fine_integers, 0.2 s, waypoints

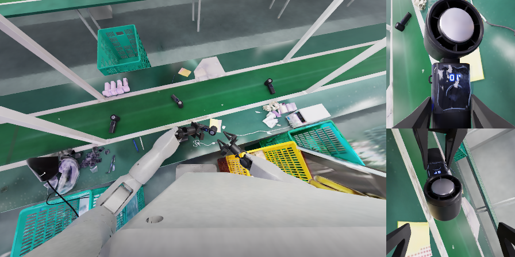R 353 -148 199, 76 63 -17, 41 -27 87, 89. L 426 -24 168, 32 -80 -50, -70 15 -70, 40. Base. Camera 162 58 918, 33 -1 -94, 0 -100 1
35323,-14781,19899,14119,17223,18413,8909,42609,-2357,16785,12728,-22863,15027,3978,0,0,0

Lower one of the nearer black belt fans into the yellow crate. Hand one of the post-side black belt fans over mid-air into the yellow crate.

35960,-14158,19874,14283,17108,18458,9000,42735,-2719,16855,12526,-22980,15015,0,2,16,15
